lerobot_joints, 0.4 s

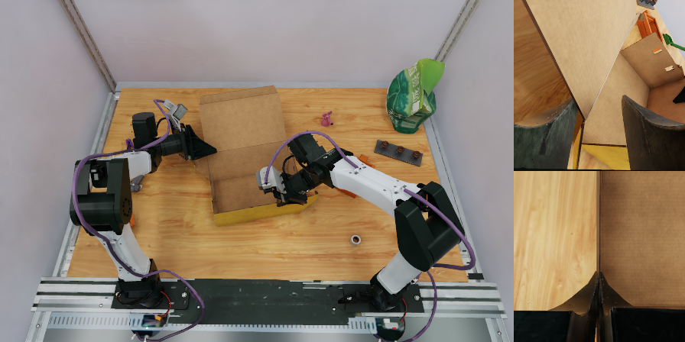R joints 36 93 64 -39 -38 -58, 233 -37 89, -13 66 -74, 98 20 1, 2. L joints 3 106 55 19 63 -12, 403 170 111, 43 -87 -24, -60 -47 65, 44. Camera -162 10 956, 50 2 -87, 1 -100 -1
{"right_j1.pos": 35.6, "right_j2.pos": 93.4, "right_j3.pos": 64.2, "right_j4.pos": -38.8, "right_j5.pos": -37.6, "right_j6.pos": -58.3, "right_grip.pos": 3, "left_j1.pos": 2.5, "left_j2.pos": 105.5, "left_j3.pos": 54.6, "left_j4.pos": 18.7, "left_j5.pos": 62.8, "left_j6.pos": -12.2, "left_grip.pos": 50}

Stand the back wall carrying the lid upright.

{"right_j1.pos": 35.6, "right_j2.pos": 93.4, "right_j3.pos": 64.2, "right_j4.pos": -38.8, "right_j5.pos": -37.6, "right_j6.pos": -58.2, "right_grip.pos": 0, "left_j1.pos": -2.0, "left_j2.pos": 91.7, "left_j3.pos": 46.1, "left_j4.pos": 11.8, "left_j5.pos": 61.2, "left_j6.pos": 4.5, "left_grip.pos": 50}
